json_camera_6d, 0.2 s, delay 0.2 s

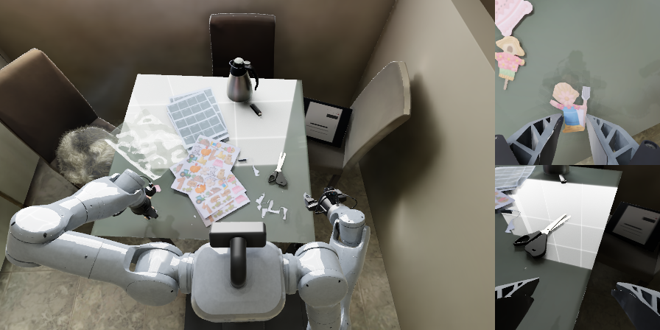R 271 113 1191, -25 -37 89, 96 -23 17, 79. L -392 197 1195, 0 49 87, 83 48 -28, 22. Camera 1183, 0 -49 -87
{"right": {"position": [0.271, 0.113, 1.191], "rotation": [-0.142, -0.899, -0.415, 0.958, -0.230, 0.170], "gripper": 0.079}, "left": {"position": [-0.392, 0.197, 1.195], "rotation": [0.558, -0.723, 0.407, 0.830, 0.484, -0.277], "gripper": 0.022}}

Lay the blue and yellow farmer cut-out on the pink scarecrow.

{"right": {"position": [0.271, 0.113, 1.191], "rotation": [-0.142, -0.899, -0.415, 0.958, -0.230, 0.170], "gripper": 0.079}, "left": {"position": [-0.427, 0.135, 1.239], "rotation": [0.556, -0.728, 0.402, 0.831, 0.490, -0.263], "gripper": 0.011}}
